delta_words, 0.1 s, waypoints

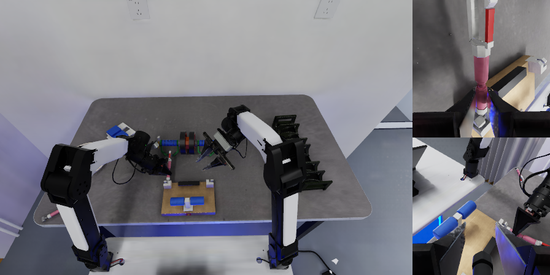R -16 611 390, -76 45 -47, -58 -14 80, 33. L -163 760 439, 64 76 -6, 74 -64 -19, 12. Camera 815, 0 76 64, 100 0 0

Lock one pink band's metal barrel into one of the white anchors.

R up 1 tipaway 0 open 1 L left 1 down 11 tipnear 14 cw 1 tipright 1 close 12
